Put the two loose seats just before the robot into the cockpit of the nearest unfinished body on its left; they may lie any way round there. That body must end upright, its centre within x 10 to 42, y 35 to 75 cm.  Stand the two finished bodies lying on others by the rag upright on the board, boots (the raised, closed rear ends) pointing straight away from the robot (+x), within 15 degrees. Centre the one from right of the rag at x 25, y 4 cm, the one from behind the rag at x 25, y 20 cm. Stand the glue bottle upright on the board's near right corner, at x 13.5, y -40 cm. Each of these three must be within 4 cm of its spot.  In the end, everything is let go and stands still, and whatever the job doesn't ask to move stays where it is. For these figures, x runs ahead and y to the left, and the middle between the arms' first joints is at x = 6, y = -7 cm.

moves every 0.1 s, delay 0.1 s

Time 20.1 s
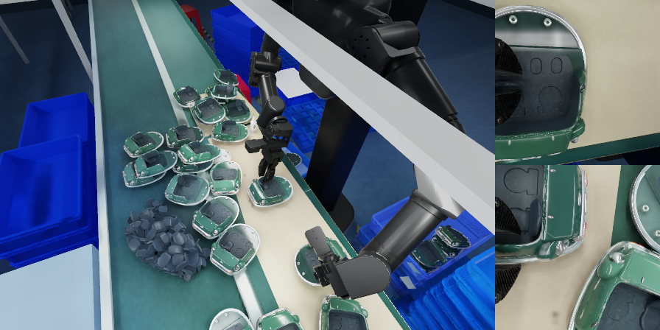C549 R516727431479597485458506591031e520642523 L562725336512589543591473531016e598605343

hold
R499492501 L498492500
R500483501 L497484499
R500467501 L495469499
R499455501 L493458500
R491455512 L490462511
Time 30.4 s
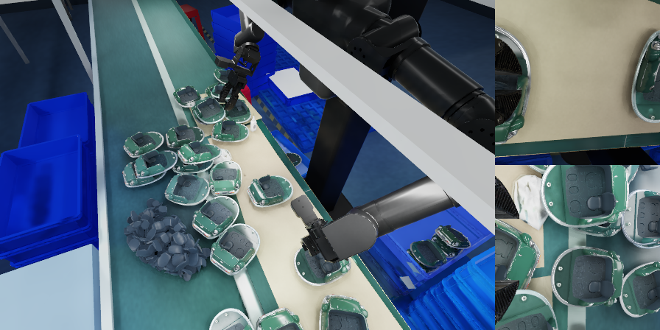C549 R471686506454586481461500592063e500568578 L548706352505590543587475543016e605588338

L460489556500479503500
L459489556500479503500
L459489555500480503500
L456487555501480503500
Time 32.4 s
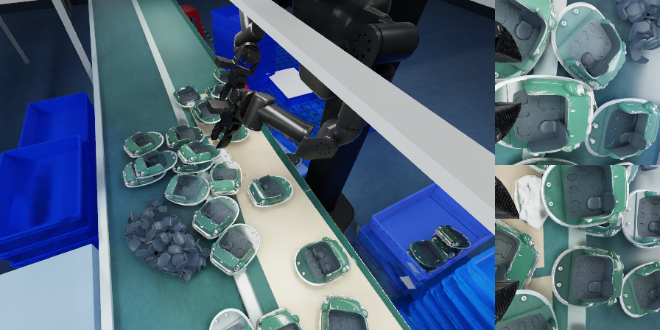C549 R471686506454586481461500592063e500568578 L464695455451587491453483587043e563643408

L492500509
L496499501
hold
L501502499
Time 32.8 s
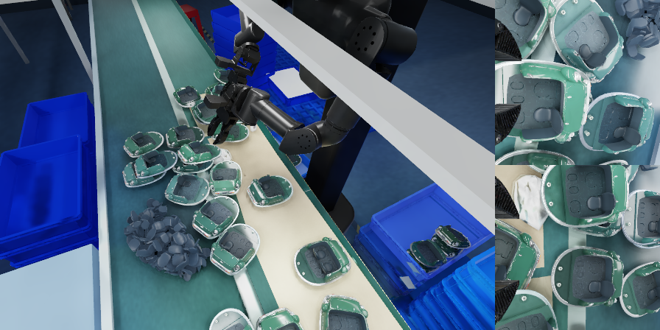C549 R471686506454586481461500592063e500568578 L461694459450586487450484585046e552639405

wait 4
L494507496500501500500
L487513493500503500500
L478523485498505499495
L470530480497506499495
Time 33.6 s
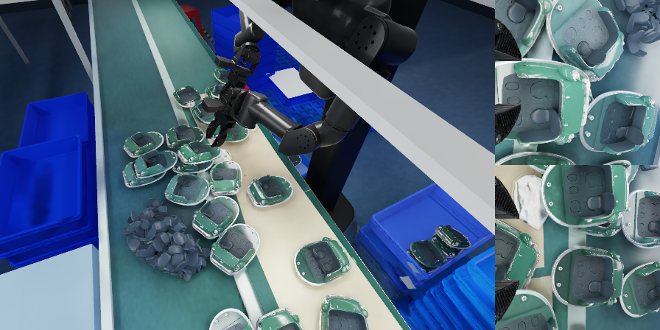C549 R471686506454586481461500592063e500568578 L457699458450586489453484587045e549638404

L478531481497504499500
L488529486
L496523493
L498517494
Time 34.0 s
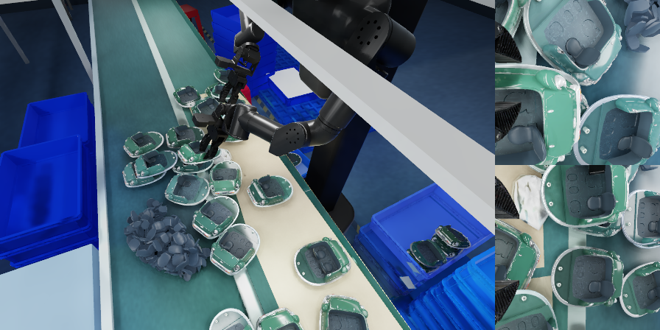C549 R471686506454586481461500592063e500568578 L450711451451586489457487589041e542634401

L499508498500501501460
L500502500500501500460
L500499501500500500470
L498497503500500501486
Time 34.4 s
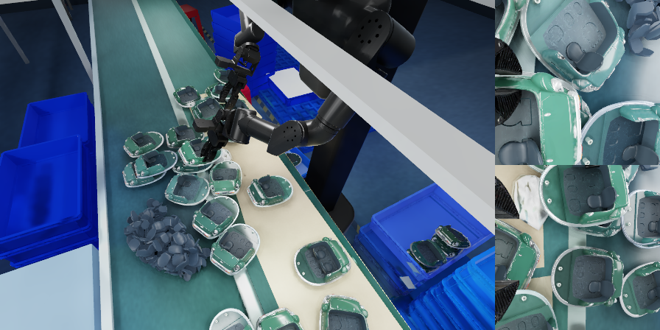C549 R471686506454586481461500592063e500568578 L450715449451587489457488590015e540633400

L497496503500500501486
L498497504501500501486
L498490503
L498482501
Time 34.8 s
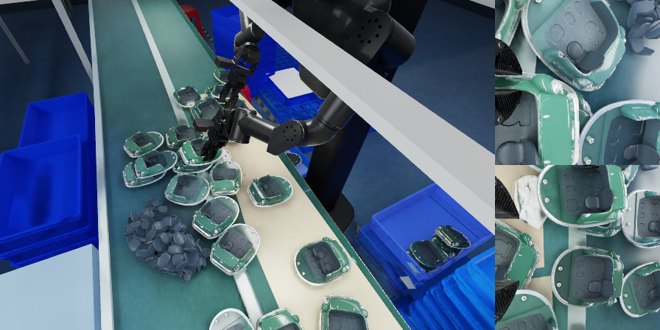C549 R471686506454586481461500592063e500568578 L450715450451586488457488590015e540633400

L498469501
L498460501
L496462502
L496469502
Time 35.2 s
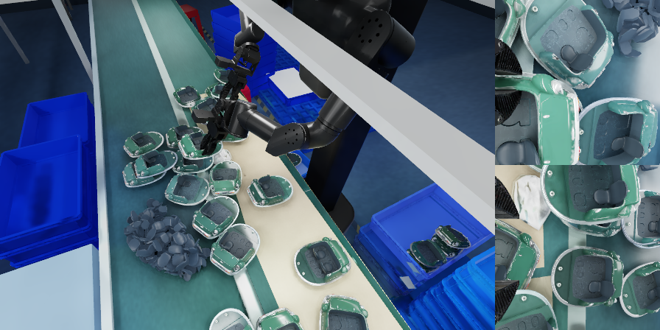C549 R471686506454586481461500592063e500568578 L451703450451587488457488589015e540633397

L498484500
L498493500
Le496497497
hold
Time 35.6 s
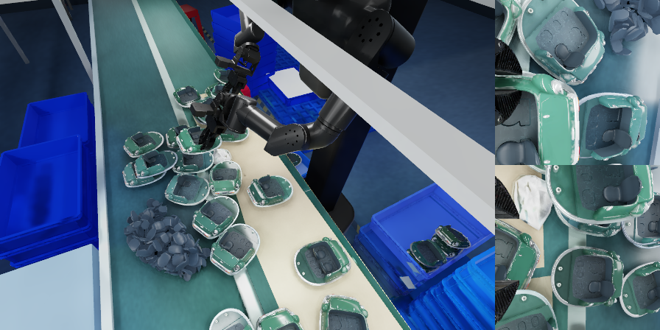C549 R471686506454586481461500592063e500568578 L450698450451586489457487589015e540632395

L498498500
L499498501
hold
hold
